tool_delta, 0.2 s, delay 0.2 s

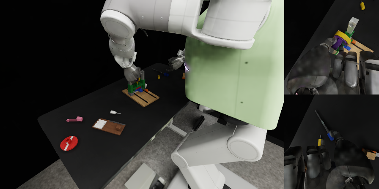R 237 485 1103, -48 54 69, 77 -12 63, 32, tips -47 -76 198, -44 -116 198, -24 -79 96, -4 -83 91, 16 -88 80. L -60 413 806, 18 51 84, 48 70 -53, 17, tips -42 81 194, -42 107 195, -25 76 99, -5 79 94, 14 82 85. Camera 564, 0 57 82, 100 0 0

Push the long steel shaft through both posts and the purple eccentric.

R473493509508501511502t500499500i500501500 L500500500500500500483t500500500i500500500r500500500
